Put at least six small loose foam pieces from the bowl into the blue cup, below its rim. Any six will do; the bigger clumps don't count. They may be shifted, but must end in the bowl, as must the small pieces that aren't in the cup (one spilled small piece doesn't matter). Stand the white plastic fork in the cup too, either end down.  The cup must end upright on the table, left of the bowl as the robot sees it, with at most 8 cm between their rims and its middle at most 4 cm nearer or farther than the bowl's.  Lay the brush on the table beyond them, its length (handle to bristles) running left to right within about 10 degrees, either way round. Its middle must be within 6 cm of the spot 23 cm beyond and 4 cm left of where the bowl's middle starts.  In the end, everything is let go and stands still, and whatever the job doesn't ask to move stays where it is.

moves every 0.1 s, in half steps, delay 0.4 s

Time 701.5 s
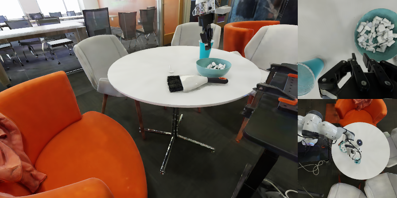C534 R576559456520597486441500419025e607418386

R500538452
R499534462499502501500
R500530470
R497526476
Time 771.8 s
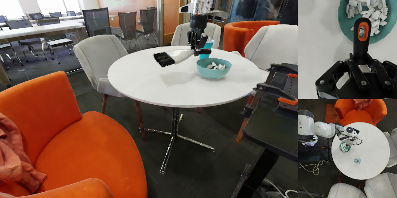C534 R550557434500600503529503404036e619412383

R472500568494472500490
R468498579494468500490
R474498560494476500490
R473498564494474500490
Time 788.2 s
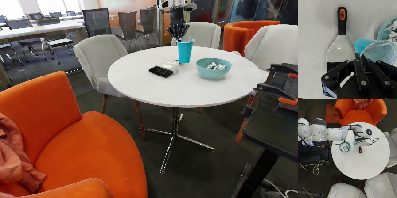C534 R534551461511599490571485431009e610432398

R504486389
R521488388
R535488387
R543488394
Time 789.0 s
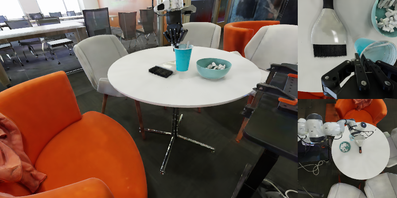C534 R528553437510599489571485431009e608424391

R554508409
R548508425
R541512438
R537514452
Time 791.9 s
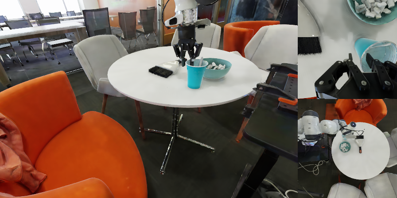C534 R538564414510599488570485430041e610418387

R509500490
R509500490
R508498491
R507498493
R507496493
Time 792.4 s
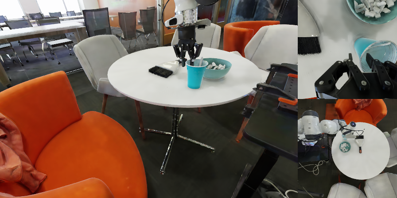C534 R538564413510599488570485430041e610418387

R507496493
R507496493
R505496494
R505496494
R505496494
R504496496
R505494497
R505494497
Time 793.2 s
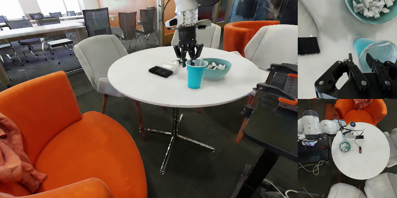C534 R539565413511599488569484430041e610418387

R504494498
R504494498
R501470501
R500446503
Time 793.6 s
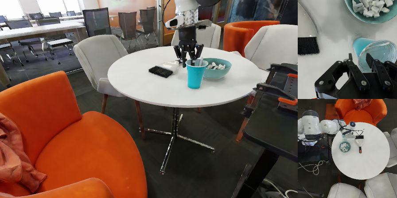C534 R539565412511599489569484430041e610418386

R496404504
R496368504
R504346501
R513336498
R517358493
R519384490496496499500
R519428487496496499500
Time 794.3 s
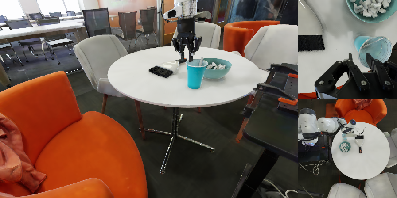C534 R536555414510599490569487429041e612413382

R519462485493496499500
R519484482491496498500
R516492482490498499500
R512492484492498501500
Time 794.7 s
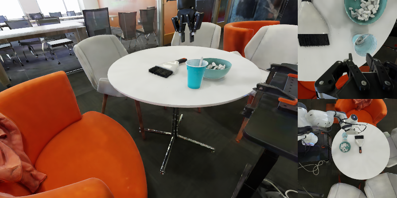C534 R536535416510599492569488428041e616404372

R509490484492498501500
R508490485492496501500
R508490485492496501500
R508490485492498501500
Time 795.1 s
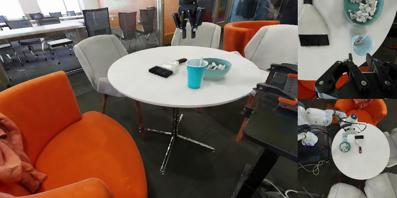C534 R537533415511599493569487428041e616403369

R508490485492498501500
R508490485492498501500
R508490485492498501500
R508490485492498501500
R508490485492498501500
R508490488494498500500
R507490493
R504492496
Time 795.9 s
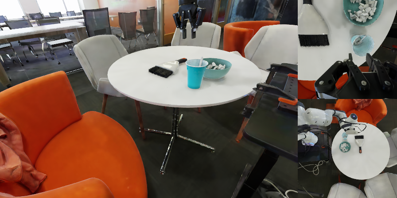C534 R537533415511599493569487429041e617403369

R504494496
R503496497
R503496497
R504496498
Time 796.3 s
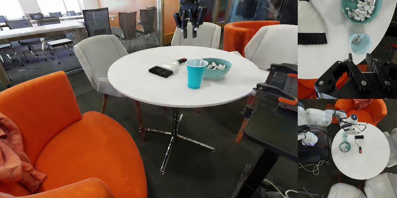C534 R537533414510599489569485429041e617403369

R504496498
R504496498
R504496498
R503496497
R501496499
R501496499
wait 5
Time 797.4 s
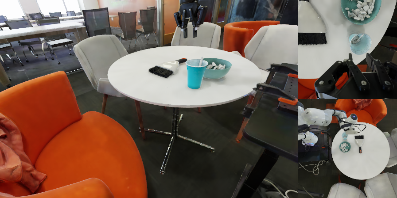C534 R538532414510599489569485430041e617402369

hold
hold
hold
hold
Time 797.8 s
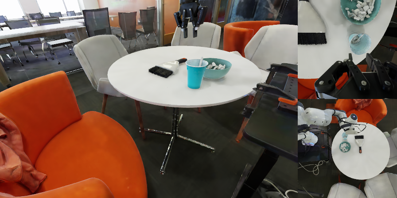C534 R538532414510599489569485430041e617402369

hold
hold
hold
hold
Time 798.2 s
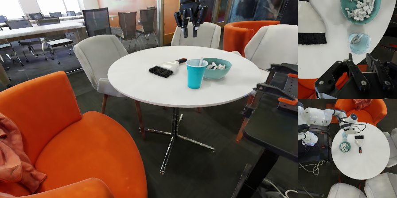C534 R538532413510599489570485430041e617402369

done
